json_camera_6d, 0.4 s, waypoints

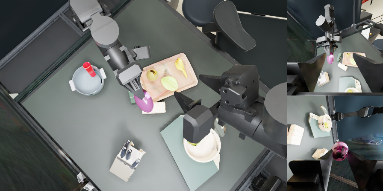R -9 -1 517, 52 83 21, 16 14 -98, 29. L 100 -17 394, -62 -45 64, 78 -48 41, 74. Camera 756, -1 -18 -98
{"right": {"position": [-0.009, -0.001, 0.517], "rotation": [0.840, -0.539, 0.060, 0.162, 0.144, -0.976], "gripper": 0.029}, "left": {"position": [0.100, -0.017, 0.394], "rotation": [-0.120, -0.755, -0.645, 0.777, -0.476, 0.412], "gripper": 0.074}}

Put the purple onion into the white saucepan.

{"right": {"position": [0.029, -0.046, 0.467], "rotation": [0.763, -0.639, 0.096, 0.031, -0.112, -0.993], "gripper": 0.000}, "left": {"position": [0.100, -0.017, 0.393], "rotation": [-0.120, -0.755, -0.645, 0.776, -0.476, 0.413], "gripper": 0.074}}
